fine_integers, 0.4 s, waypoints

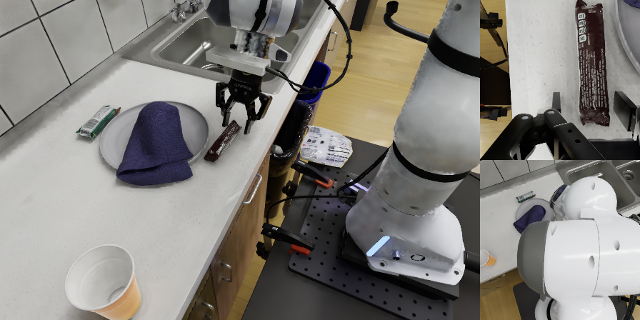R 378 -108 107, 1 46 -89, 100 -6 -2, 57. Camera 129 420 625, 28 -61 -74, -91 -41 0
37790,-10842,10746,-20182,-18824,-4726,5719

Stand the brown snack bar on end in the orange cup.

38350,-10848,10080,-20087,-18938,-5027,2582
